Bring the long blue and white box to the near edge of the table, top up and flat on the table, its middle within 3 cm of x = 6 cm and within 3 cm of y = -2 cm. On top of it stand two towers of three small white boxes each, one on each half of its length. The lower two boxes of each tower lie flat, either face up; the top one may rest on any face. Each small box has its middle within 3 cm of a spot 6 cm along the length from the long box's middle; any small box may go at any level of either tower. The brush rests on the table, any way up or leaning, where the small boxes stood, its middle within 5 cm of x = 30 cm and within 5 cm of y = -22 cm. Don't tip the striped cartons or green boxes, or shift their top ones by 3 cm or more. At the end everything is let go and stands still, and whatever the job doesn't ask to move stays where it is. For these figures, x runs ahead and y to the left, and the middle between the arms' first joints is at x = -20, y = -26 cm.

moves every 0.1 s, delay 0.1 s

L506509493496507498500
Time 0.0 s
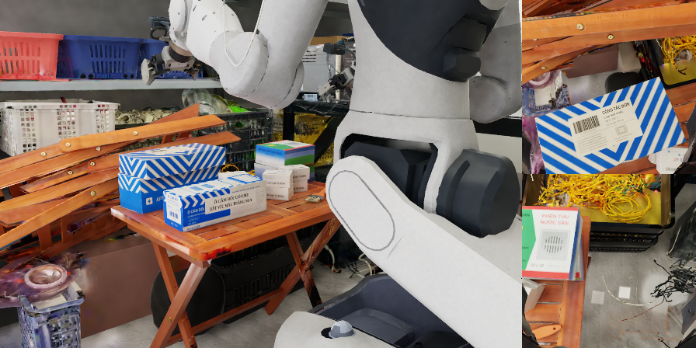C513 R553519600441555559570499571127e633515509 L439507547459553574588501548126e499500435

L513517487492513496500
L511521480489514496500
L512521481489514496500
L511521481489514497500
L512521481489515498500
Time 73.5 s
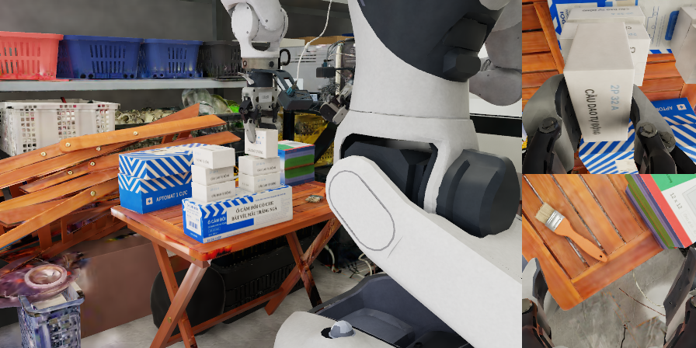C513 R548537564437577488481500598097e651504534 L499540494500600497422499438039e469408466

R494515475502481494492 L500500499500500500518
R493514475502481494495e489490526 L500498498
R492512477502482495493e489488528 L501484497
R495511483503484495495 L502474496
R495509485502488496500 L502474497
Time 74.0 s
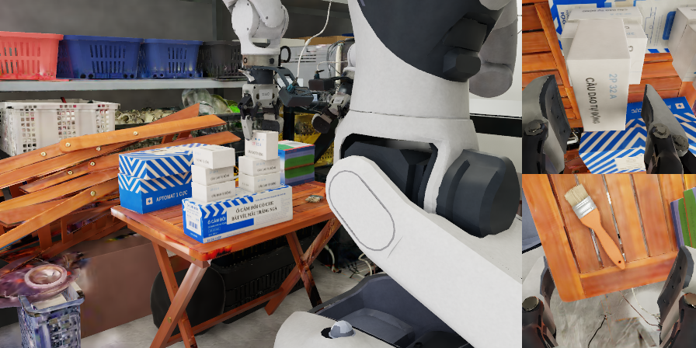C513 R545543553452584473450500587086e647499545 L499537494500600497422498438059e470406465

R495507488501491498495 L503479497
R496505490501492499495e495489517 L504484496
R497505493501494498500e497485521 L504487495
R500505497502495498500 L504489495
R499503496501496499500 L503491496
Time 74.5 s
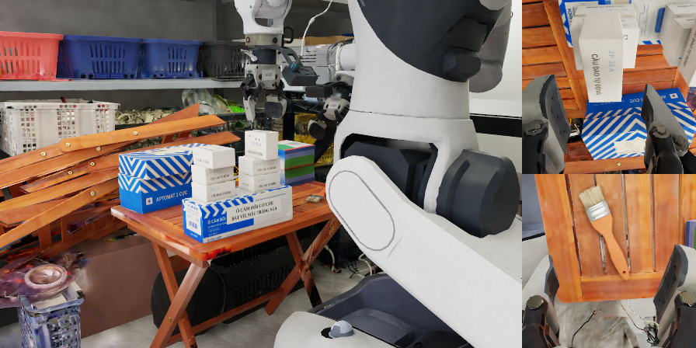C513 R543546548460586468438500579081e643496552 L500528492500600497422498438059e471399459

R499503496500497499500e498490512 L502493497
R498502496500497499500e497488514 L502494498
R501503499501497498500 L502494497
R499502497501497499500 L502494497
R499502497 L502495497
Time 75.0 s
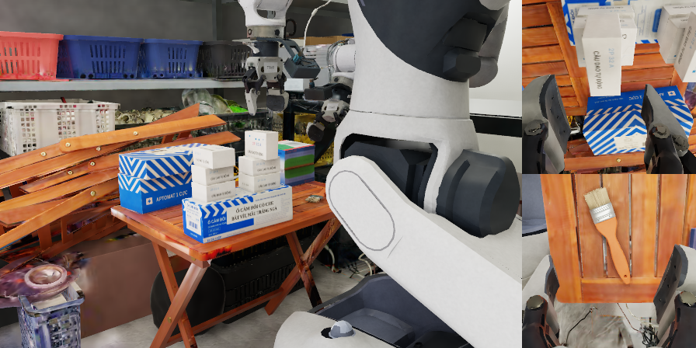C513 R543547546463587467434501575081e641493556 L501524491500600498421499438059e472396456

R499501498e499493507 L501498499
Re500492508
R501500502
hold
hold
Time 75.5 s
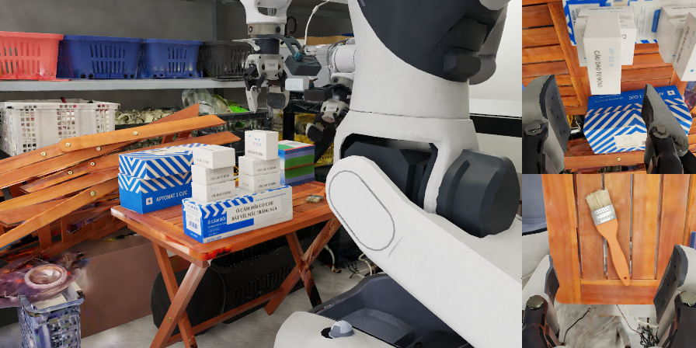C513 R542548545464587467433500574081e641492557 L502523490500600498421499438059e472395456

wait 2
R502515503502493498490
R504530507504487496490
R502522505502492497493
R501519504502493498489e491495508
R501521505503491498490e489493510
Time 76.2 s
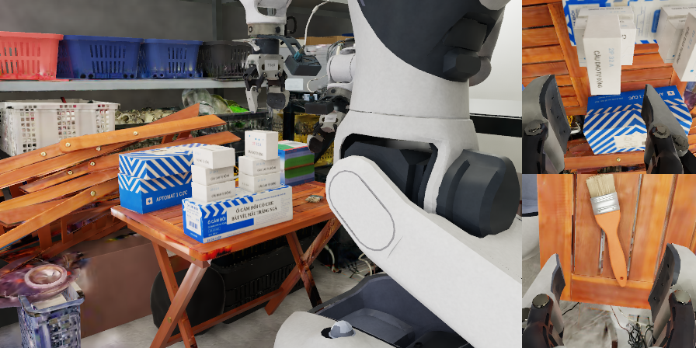C513 R543556547471589466424500565069e637493558 L502523490500600497422499438059e472395456

R505523506503491496494
R502513504502495498500
R500510502502496499490
R500511502502495499490e492491510
R501511502501495499493e491489511
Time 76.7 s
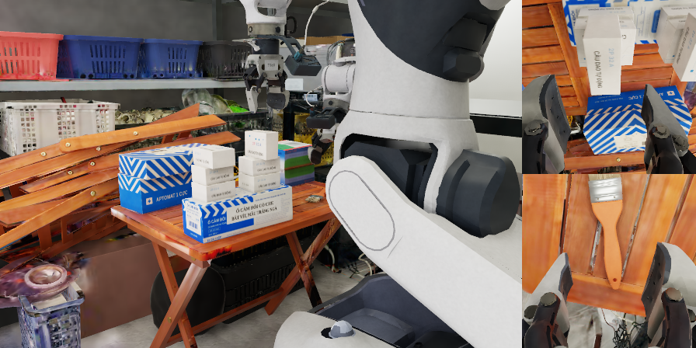C513 R544564549478591466417501556056e633492560 L502523490500600497422499438059e472395456

R502510505502496499500
R502508504502497499500
R501507501501497499500e493492508
R500506502501497499500e492489510
R501507504502497499500
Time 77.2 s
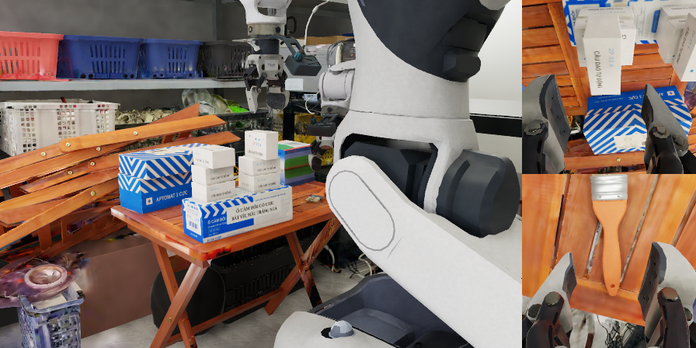C513 R544568550481592466414501551052e630488563 L502523490500600497422499438059e472395456

R501506503502497499500
R500503500
Re497494505
Re498494505
hold
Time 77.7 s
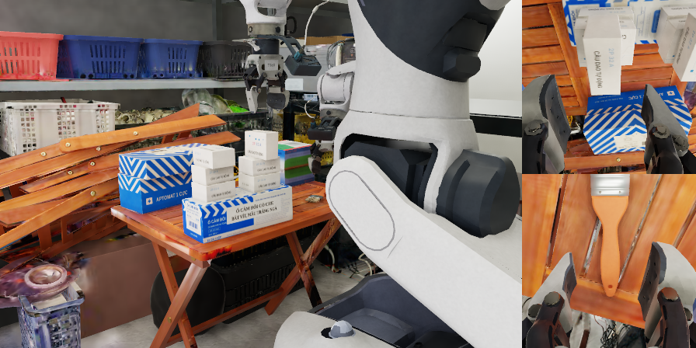C513 R544570551483593467412501548052e628486565 L502523490500600497422499438059e472395456

hold
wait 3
R502512504
R503524507
R505526505
R504522502e491495504
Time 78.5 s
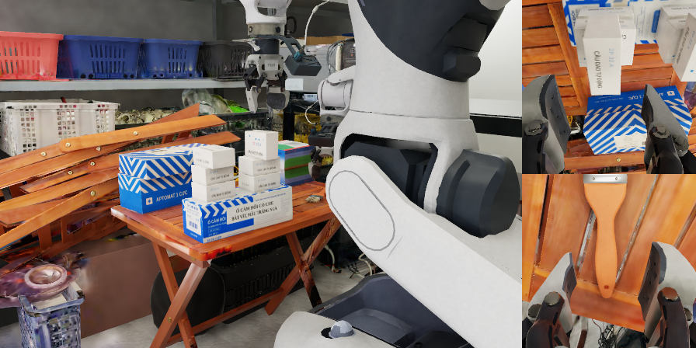C513 R545576553483593468412500548052e627487565 L502523490500600497422499438059e472395456

R503516501e490491507
R503512504
R501506502500499500460
R499502500500500500460
R499500499500500500468
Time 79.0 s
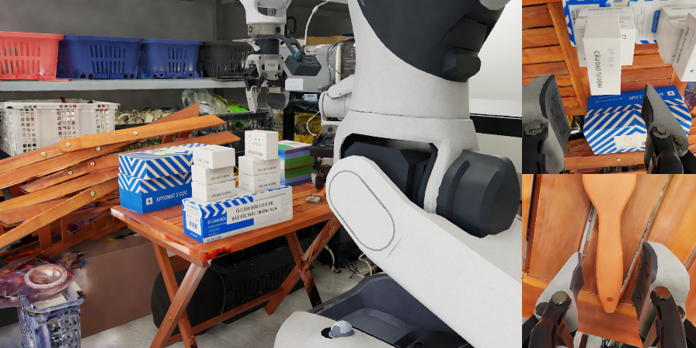C513 R546582554483593467412501548031e624485566 L502523490500600497422499438059e472395456

R498500499500500500486
R498500499500499501487
R499500499500499501487
hold
R500493500
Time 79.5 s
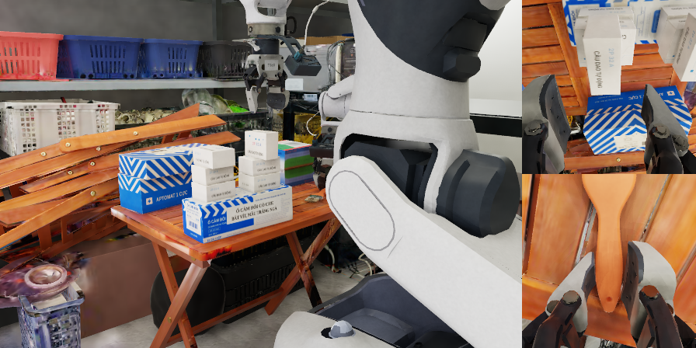C513 R546582554483593467412501548021e624485566 L502523490500600497422499438059e472395456

R499485500
R494476504e497480513
R490471507e494476515
R494482508
R498494503
